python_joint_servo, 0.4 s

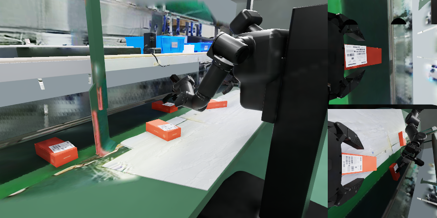R joints 18 -50 -21 -116 -15 28 75, 395 -294 101, 25 69 -68, 94 -35 -1, 108. L joints -30 11 -35 -95 64 42 68, 595 47 55, 73 11 -68, 15 -99 0, 108. Camera -468 1031 433, 71 -64 -29, -67 -74 0
right.servo_j([0.312, -0.871, -0.358, -2.028, -0.268, 0.486, 1.304])
right.gripper.move(0.108)
left.servo_j([-0.529, 0.191, -0.617, -1.654, 1.115, 0.734, 1.193])
left.gripper.move(0.108)

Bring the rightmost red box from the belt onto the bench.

left.servo_j([-0.564, 0.197, -0.656, -1.617, 1.138, 0.697, 1.198])
left.gripper.move(0.107)
